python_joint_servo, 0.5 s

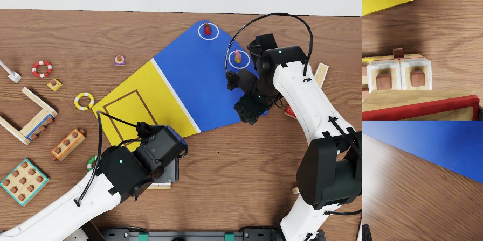R joints 11 110 90 -72 -1 -32, 344 -183 113, -3 0 -100, 68 -74 -2, 79. L joints -50 69 55 -57 -5 -47, 182 68 150, 29 -19 -94, -3 -98 19, 63. Camera 15 40 893, 36 -3 -93, 0 -100 3
right.servo_j([0.199, 1.917, 1.566, -1.256, -0.019, -0.558])
right.gripper.move(0.079)
left.servo_j([-0.866, 1.202, 0.960, -0.989, -0.091, -0.827])
left.gripper.move(0.063)

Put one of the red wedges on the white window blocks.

right.gripper.move(0.080)
left.servo_j([-0.882, 1.290, 0.913, -0.944, -0.193, -0.872])
left.gripper.move(0.022)
